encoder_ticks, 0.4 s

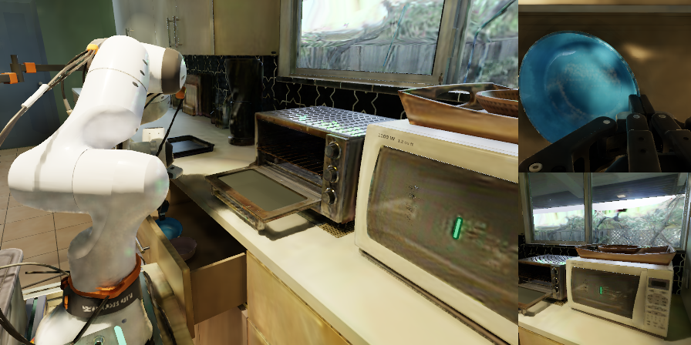R joints 61 43 10 -107 -15 148 74, 194 594 97, -2 0 -100, -11 99 0, 3. Camera 20 -596 685, 42 84 -34, 90 -44 0
2739,2532,2165,831,1880,3736,2887,3

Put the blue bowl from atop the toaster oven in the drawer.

2760,2547,2147,844,1862,3743,2904,30
